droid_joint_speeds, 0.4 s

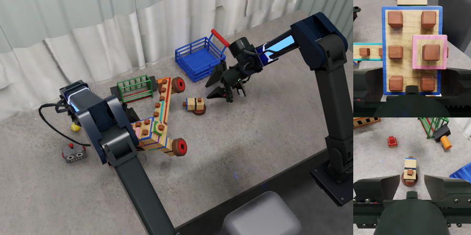R joints 2 128 72 -6 -35 127, 464 -140 106, 35 60 -72, 88 -47 5, 49. L joints 5 140 110 -93 41 -33, 360 165 179, -39 -68 -62, -80 58 -14, 63. Camera -169 354 1037, 51 -29 -81, -51 -86 -1

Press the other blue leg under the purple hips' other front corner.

[0.02, 0.10, 0.00, 0.12, 0.00, 0.08, 0.43, 0.00, 0.00, 0.00, 0.00, 0.00, 0.00, 0.73]
